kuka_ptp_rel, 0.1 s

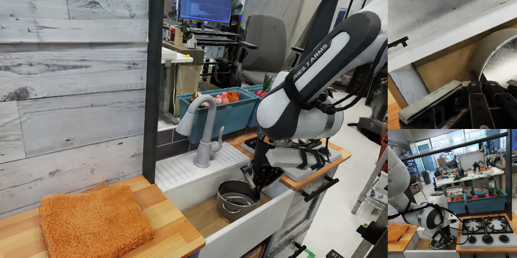R joints -15 76 3 -80 2 153 5, 620 -119 68, -3 9 -100, 35 93 7, 6. Camera 314 394 519, 69 -57 -44, -58 -80 13

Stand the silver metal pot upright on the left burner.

PTP_REL {A1 -0.18, A2 -1.13, A3 0.14, A4 -1.52, A5 0.04, A6 0.69, A7 -0.16}
GRIP(0.0)
